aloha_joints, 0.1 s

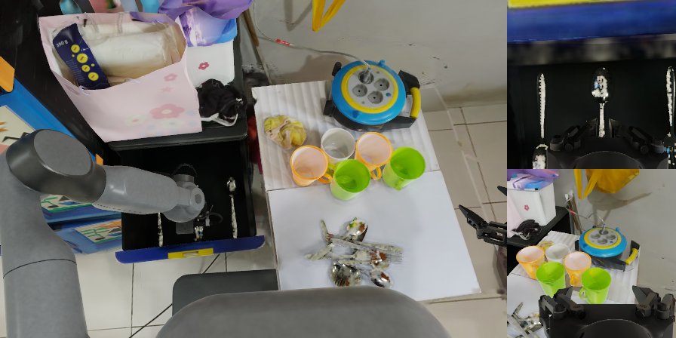R joints 41 -54 -65 123 55 -33 -50, 296 -465 246, 76 27 -59, 35 -94 2, 89. L joints 155 74 -60 -88 21 1 29, 411 136 -181, 11 0 -99, -1 100 0, 20. Camera 102 -17 976, 36 -2 -93, -6 -100 0
[2.707, 1.296, -1.041, -1.530, 0.361, 0.013, 0.499, 0.22, 0.721, -0.948, -1.126, 2.151, 0.960, -0.581, -0.877, 1.00]

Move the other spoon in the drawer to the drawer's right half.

[2.727, 1.302, -1.043, -1.502, 0.365, 0.005, 0.492, 0.23, 0.721, -0.948, -1.126, 2.151, 0.960, -0.581, -0.877, 1.00]
